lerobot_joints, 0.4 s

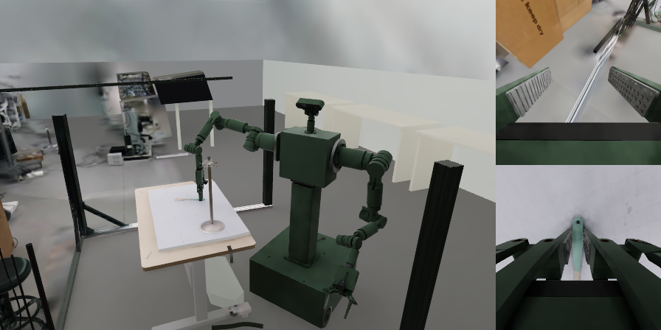R joints 44 11 97 90 -80 51 -124, 311 -661 16, 0 0 -100, 81 58 0, 17. L joints -78 -89 104 -102 20 45 -22, 603 437 -125, 74 3 -67, 2 -100 -3, 85. Torso joints 0. Base. Camera 1738 804 994, -75 -56 -34, -60 80 0
{"right_j1.pos": 43.6, "right_j2.pos": 10.9, "right_j3.pos": 97.2, "right_j4.pos": 89.9, "right_j5.pos": -80.4, "right_j6.pos": 50.8, "right_j7.pos": -123.8, "right_grip.pos": 20, "left_j1.pos": -77.7, "left_j2.pos": -88.8, "left_j3.pos": 104.5, "left_j4.pos": -101.8, "left_j5.pos": 19.7, "left_j6.pos": 44.6, "left_j7.pos": -22.4, "left_grip.pos": 100, "t1.pos": 0.1, "forward.pos": 0.0, "left.pos": 0.0, "turn_left.pos": 0.0}

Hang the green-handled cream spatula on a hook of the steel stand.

{"right_j1.pos": 46.7, "right_j2.pos": 9.8, "right_j3.pos": 97.4, "right_j4.pos": 89.9, "right_j5.pos": -80.7, "right_j6.pos": 54.4, "right_j7.pos": -124.0, "right_grip.pos": 15, "left_j1.pos": -77.7, "left_j2.pos": -88.8, "left_j3.pos": 104.5, "left_j4.pos": -101.8, "left_j5.pos": 19.7, "left_j6.pos": 44.6, "left_j7.pos": -22.4, "left_grip.pos": 100, "t1.pos": 0.1, "forward.pos": -0.1, "left.pos": 0.0, "turn_left.pos": 0.0}
